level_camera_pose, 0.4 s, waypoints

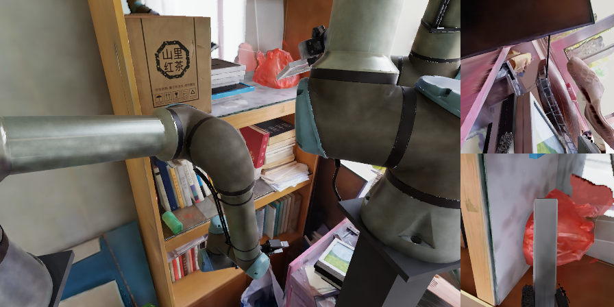R 251 132 811, -2 40 92, -29 -88 38, 16. L 198 789 676, 92 18 33, 29 -90 -32, 50. Camera 967, 0 49 87, 100 0 0
R563533453498540592471412538016 L550697419592518533529410468050

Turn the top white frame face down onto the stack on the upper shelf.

R538525460461511591490401508000 L570707404594506535510401492042
